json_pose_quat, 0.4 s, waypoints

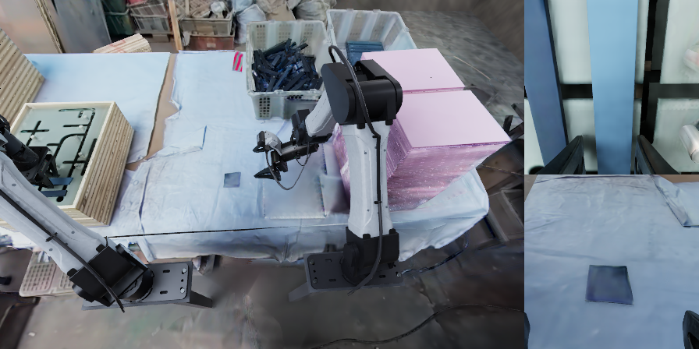R 355 -41 111, 0 86 -50, 100 -1 -1, 97. L 296 548 151, -3 3 -100, 100 -2 -3, 34. Camera -74 0 768, 50 -7 -86, -7 -100 4
{"right": {"position": [0.355, -0.041, 0.111], "rotation": [0.355, -0.617, -0.609, -0.349], "gripper": 0.097}, "left": {"position": [0.296, 0.548, 0.151], "rotation": [0.018, -0.713, -0.701, 0.000], "gripper": 0.034}}

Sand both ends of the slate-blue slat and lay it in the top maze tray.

{"right": {"rotation": [0.355, -0.618, -0.609, -0.349], "gripper": 0.098}, "left": {"position": [0.300, 0.545, 0.221], "rotation": [0.018, -0.710, -0.704, -0.010], "gripper": 0.070}}
